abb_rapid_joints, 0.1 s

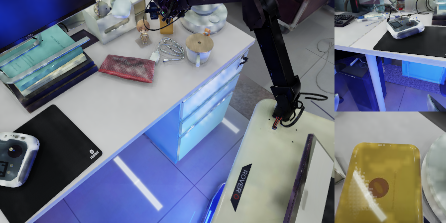R joints -10 125 101 -25 35 36, 536 -491 100, 40 -65 -64, -85 -53 1, 58. L joints -4 0 0 -9 -7 4, 235 301 121, 98 5 -19, 4 -100 -8, 87. Camera 141 270 724, 24 -47 -85, -89 -46 0
T_ROB_R: MoveAbsJ [-9.9,125.3,101.1,-24.6,34.5,36.0], vmax, fine, tool0;
T_ROB_R: g_MoveTo 57.6;
T_ROB_L: MoveAbsJ [-3.9,-0.3,0.5,-9.1,-7.2,4.0], vmax, fine, tool0;
T_ROB_L: g_MoveTo 87.2;

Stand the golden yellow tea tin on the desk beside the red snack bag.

T_ROB_R: MoveAbsJ [-9.4,121.2,96.8,-23.3,32.0,33.1], vmax, fine, tool0;
T_ROB_R: g_MoveTo 16.4;
